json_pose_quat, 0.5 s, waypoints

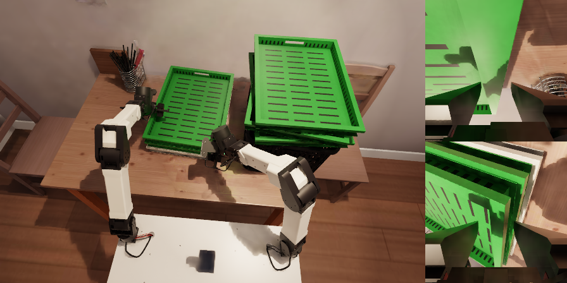R 367 24 122, 50 44 -75, -85 9 -52, 44. L 559 306 108, 64 -3 -77, 7 100 2, 43. Camera -177 -16 1004, 54 3 -84, 8 -100 2
{"right": {"position": [0.367, 0.024, 0.122], "rotation": [0.355, -0.675, 0.646, -0.030], "gripper": 0.044}, "left": {"position": [0.559, 0.306, 0.108], "rotation": [0.341, 0.036, 0.939, -0.005], "gripper": 0.043}}

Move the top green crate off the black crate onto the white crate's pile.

{"right": {"position": [0.342, 0.015, 0.150], "rotation": [0.354, -0.662, 0.660, -0.021]}, "left": {"position": [0.547, 0.297, 0.140], "rotation": [0.340, 0.034, 0.940, -0.023], "gripper": 0.044}}
